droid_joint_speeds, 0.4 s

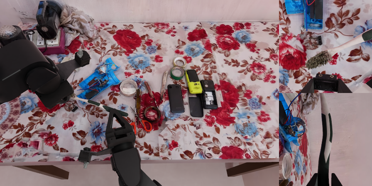R joints -14 22 47 -96 60 -3 29, 469 -65 107, 96 27 0, 2 -8 100, 14. L joints 70 -22 -80 84 65 10 -86, 505 64 148, 14 1 -99, -77 -63 -11, 25. Camera 264 -127 592, 48 -1 -87, -2 -100 1

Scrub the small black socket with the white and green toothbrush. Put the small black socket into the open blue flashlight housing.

[0.00, 0.03, 0.10, 0.07, 0.27, -0.14, -0.03, 1.00, 0.12, 0.00, -0.26, -0.03, 0.17, 0.08, 0.17, 1.00]
